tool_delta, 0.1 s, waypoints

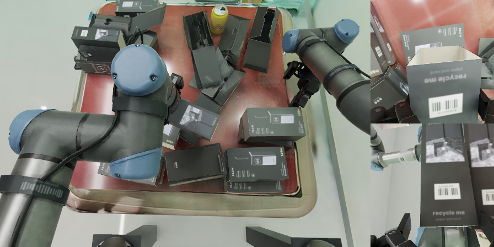R 372 759 295, -55 -2 -84, -1 100 -2, 87. L -38 597 239, 9 98 19, 42 -21 88, 68. Camera 867, 0 95 32, 100 0 0

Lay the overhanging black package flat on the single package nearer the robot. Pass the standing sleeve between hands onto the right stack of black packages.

R500500500500500499501 L455489489499509457461
